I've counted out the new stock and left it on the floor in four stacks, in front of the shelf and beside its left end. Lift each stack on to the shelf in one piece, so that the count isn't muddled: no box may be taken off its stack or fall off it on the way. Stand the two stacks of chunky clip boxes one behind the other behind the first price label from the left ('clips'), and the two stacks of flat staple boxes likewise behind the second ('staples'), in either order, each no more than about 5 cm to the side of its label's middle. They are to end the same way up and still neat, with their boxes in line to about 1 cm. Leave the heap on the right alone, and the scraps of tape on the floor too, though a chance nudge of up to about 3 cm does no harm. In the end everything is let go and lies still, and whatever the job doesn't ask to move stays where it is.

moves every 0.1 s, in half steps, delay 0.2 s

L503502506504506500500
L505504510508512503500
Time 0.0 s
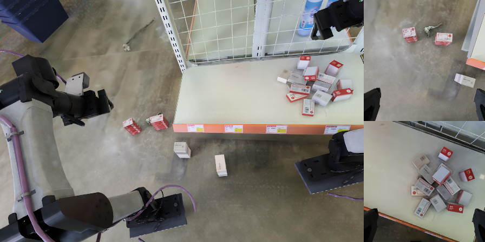C557 R578604360492588547598499519090 L406606328491588546599501517090

L521526514514534503500
L537544513522552504500
L553570509528570503500
L564582508532582501500
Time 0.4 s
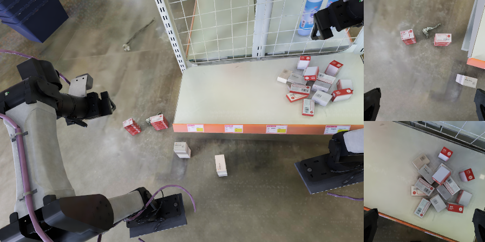C557 R578604360492588547598499519090 L407610329494588548600502509090

L567592512536588499500
L569594514538592497500
L571592516541594496500
L571590514541596494500
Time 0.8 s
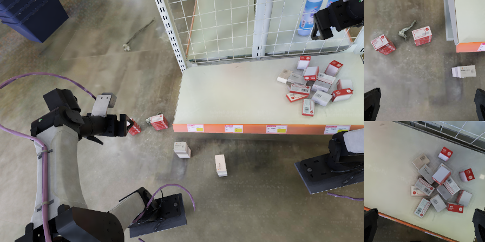C557 R578604360492588547598499519090 L415628327514584552597500475090

L571592512541596490500
L572600508537594487500
L572602502536594483493
L572602498534592481493
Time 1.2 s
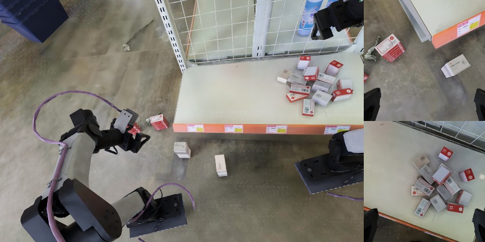C557 R578604360492588547598499519090 L424648326541577549577499436090

L573600495528588476493
L577598489523586472500
L567578492518570474500
L550554502516556475500
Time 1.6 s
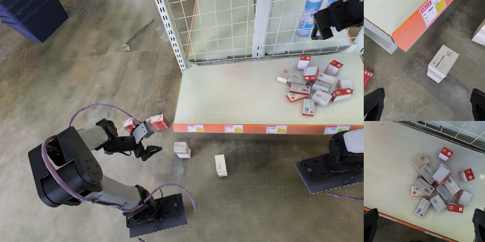C557 R578604360492588547598499519090 L435672324569568525537497407081

L534520505514534481500
L526500500508520483500
L523486492501508484500
L521484488495504484500
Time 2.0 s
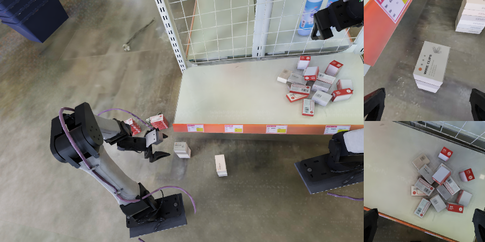C557 R578604360492588547598499519090 L439681325576564513515501401081

L521484488493500485500
L521484488491500485500
L521484486491500485500
L521484486491500485500
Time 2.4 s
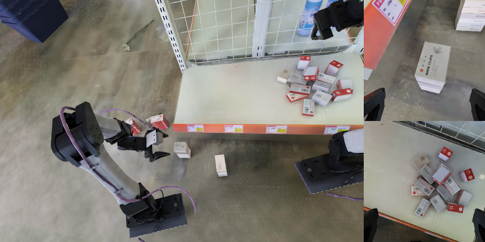C557 R578604360492588547598499519090 L439681326576563513512505401081

L519484486489498485500
L519484486489498485500
L519484486489498485500
L521484486489498485500
L519484486489498485500
L519484486489498485500
L519484488489498485500
L521484486489498485500
L521484486489498485500
L519484488489498485500
L519484486489498485500
L519484488489498485500
L519484486489498485500
L519484488489498485500
L519484486489498485500
L519484486489498485500
L519484486489498485500
L519484486489498485500
L519484488489498485500
L519486488489500487500
L515490489491500489500
L511492491493500491500
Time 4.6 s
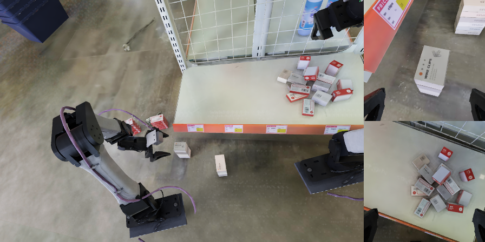C557 R578604360492588547598499519090 L440681325578561512513504401081

L509494491495500493500
L507494493495500493500
L507494493495500493500
L507500495496500496500
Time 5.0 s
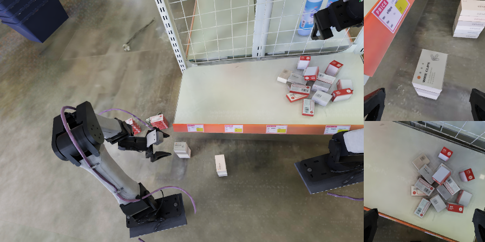C557 R578604360492588547598499519090 L441680325579560512513503401081

L506506497496502496500
L510530505500502498500
L513554511504504498500
L519586514
L523606512
L525612508500498498500
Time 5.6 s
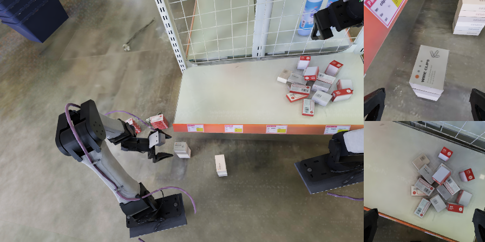C557 R578604360492588547598499519090 L442686325580560510510503401081

L528606505500498498500
L522578502500498498500
L516554503500498498500
L507526509502496498460
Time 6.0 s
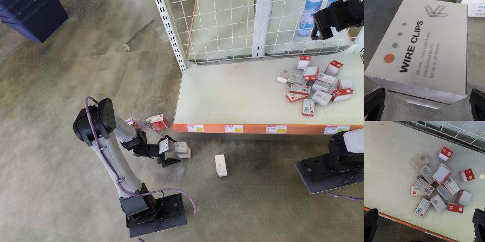C557 R578604360492588547598499519090 L446704324580560507509500400081

L505512509500496496460
L506504503498498496467
L506502497496498496486
L507502495494498495490
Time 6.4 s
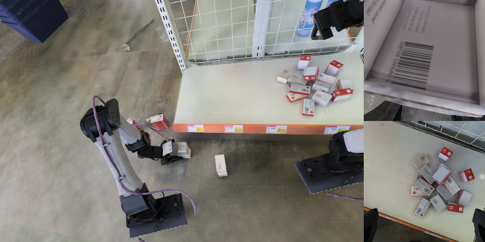C557 R578604360492588547598499519090 L447709325580560509509502400041

L507502495494498497490
L507502495494498497490
L507502495
L507496491494500495490
L507490489492500495490
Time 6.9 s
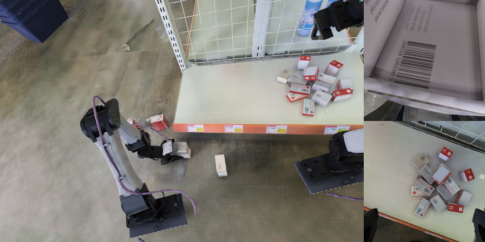C557 R578604360492588547598499519090 L447709325580559509509502400039

L507462485490500495490
L510434481488500495490
L509390485488496495490
L507358493490494495490
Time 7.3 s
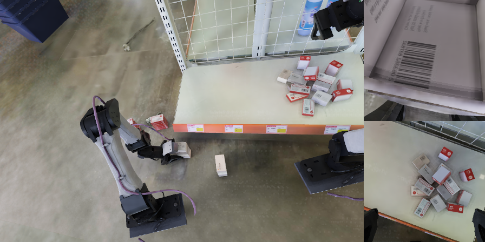C557 R578604360492588547598499519090 L447708325580559508509500400039

L502344500490482495490
L504344498486472495490
L505354494485458493490
L502362500485446491490
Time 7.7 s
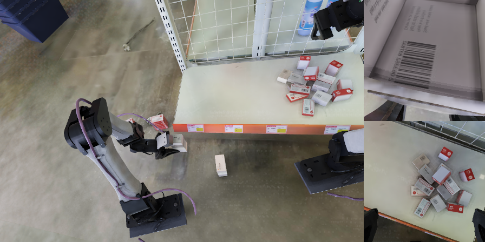C557 R578604360492588547598499519090 L447688327579560512513503401039

L504384518489436489490
L505400539495432490490
L514428570499430490490
L518446592505428494490
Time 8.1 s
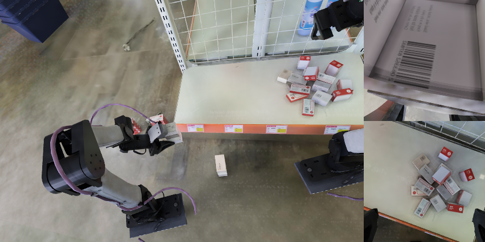C557 R578604360492588547598499519090 L448666327572561533540501409039

L524466617507426495490
L524470633508420497490
L527468651512416497490
L526468661516412499490
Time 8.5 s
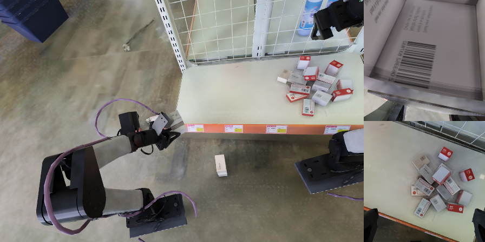C557 R578604360492588547598499519090 L454664334563563546561496421039

L527464671518410500490
L528448685526408500490
L531438688532412499490
L536438682534416497490
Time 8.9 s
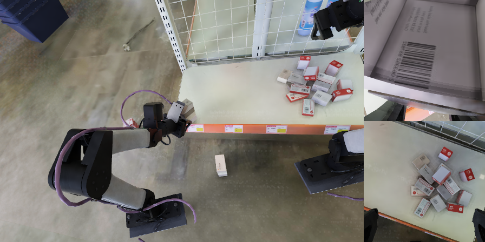C557 R578604360492588547598499519090 L464670349543570557583495444039

L530452657533430495490
L526468635533442495490
L509486597529458495490
L500496572526468496490
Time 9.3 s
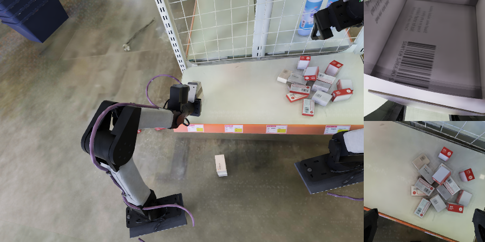C557 R578604360492588547598499519090 L474671371522568570595500470039

L493486554527478494490
L490490541522482496490
L487494533518486498490
L488500527514488499490
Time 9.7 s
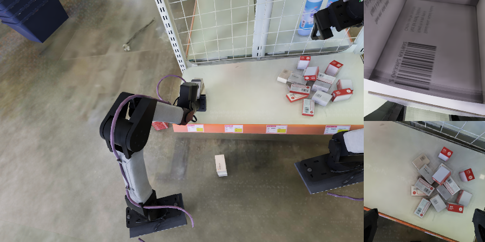C557 R578604360492588547598499519090 L477675378515565575598500480038

L486502521510488501490
L485508515508490503490
L485506513506490503490
L483506513506490503490
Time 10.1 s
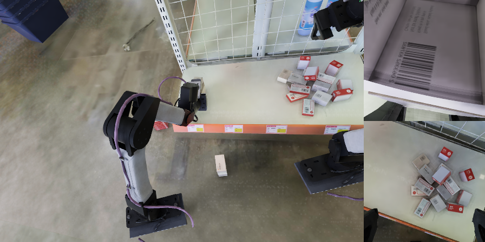C557 R578604360492588547598499519090 L477675380515561578598499481038

L483506511504490504490
L483508509504490504490
L483506509504490504490
L483508509504490504490
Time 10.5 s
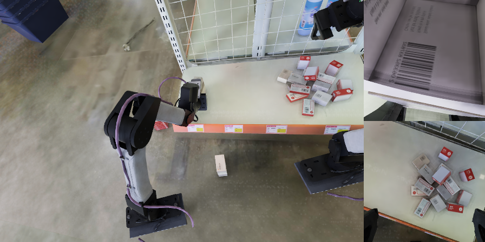C557 R578604360492588547598499519090 L477675381515560578598499482038

L483506509504490504490
L483506509504490504490
L483506509504490504490
L483508509502490504490
L483508509504490504490
L483506509504490504490
L483506509504490504490
L483508509502490504490
L483508509502490504490
L483506509502490504490
L483506509502490504490
L483506509502490504490
L483506509502490504490
L483506509504490504490
L483506507502492504490
L486506505502494504490
L486506503502494504490
L486508503502494504490
L490504503502494504540
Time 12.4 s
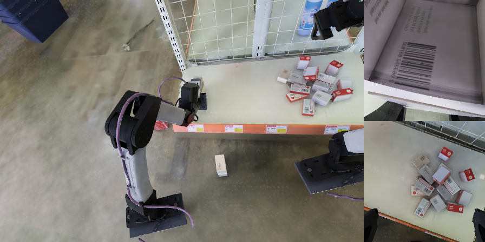C557 R578604360492588547598499519090 L477675381514560579599499483038

L492502501502494504540
L494500499500496504528
L494496497
L488476477498496504500
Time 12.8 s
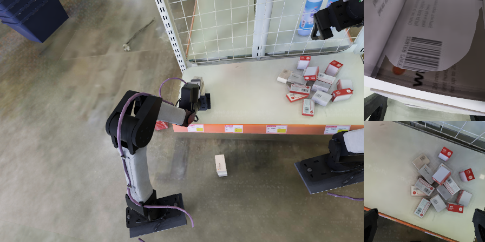C557 R578604360492588547598499519090 L476676381513560579599500484077

L482458454498494504500
L463426424498494504500
L448394411504494500500
L416388426512490497500
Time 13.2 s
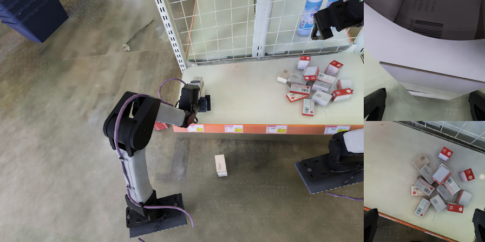C557 R578604360492588547598499519090 L474675374510565576599502485079

L389406444516486495500
L358448451512482497500
L344476452506482501500
L349476458510486499507
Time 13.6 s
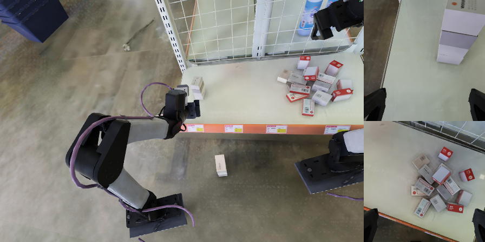C557 R578604360492588547598499519090 L461663363507562578600501490079

L358464469518490500507
L371476482528492501507
L386490496536492503500
L425536503532498505500
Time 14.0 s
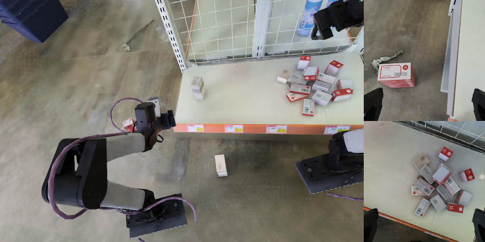C557 R578604360492588547598499519090 L433665354495564577600501506086

L457572510526502504500
L485576511518506504500
L499554516518508504500
L499496532528506505500
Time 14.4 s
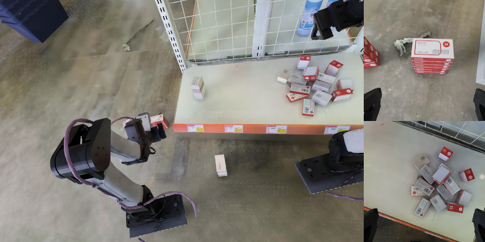C557 R578604360492588547598499519090 L419683348490567574599500513088

L497468538530504505500
L495450538528504505500
L495454532524504504500
L496462524520502504500
